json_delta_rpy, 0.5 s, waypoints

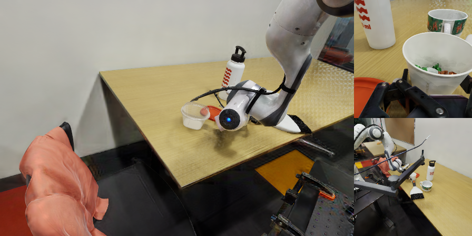R 515 -369 51, 16 -91 -37, -98 -17 0, 81. Camera 254 521 541, 48 -68 -55, -75 -64 14

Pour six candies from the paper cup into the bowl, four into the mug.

{"arm": {"position": {"x": 0.0, "y": 0.1, "z": 10.7}, "rotation": {"roll": -0.3, "pitch": 0.4, "yaw": 0.0}, "grip": 0.86}}
